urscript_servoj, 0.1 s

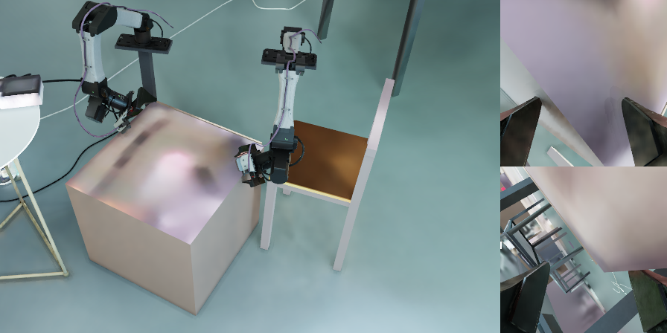R joints -13 146 67 -45 -46 -29, 226 -226 480, -21 78 -59, -9 -61 -79, 87. L joints 1 168 122 -45 57 43, 468 166 454, 1 -84 -54, -67 -41 62, 87. Camera 1708 303 1802, -68 -6 -73, -12 99 4
servoj([-0.2299, 2.5512, 1.1741, -0.7767, -0.7944, -0.5000]) # right
rq_move(0) # right
servoj([0.0218, 2.9247, 2.1309, -0.7909, 0.9999, 0.7534]) # left
rq_move(0) # left

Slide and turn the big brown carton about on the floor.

servoj([-0.2364, 2.5257, 1.0959, -0.7550, -0.9183, -0.4754]) # right
servoj([-0.0237, 2.9275, 2.1191, -0.8631, 1.0567, 0.7359]) # left
rq_move(1) # left
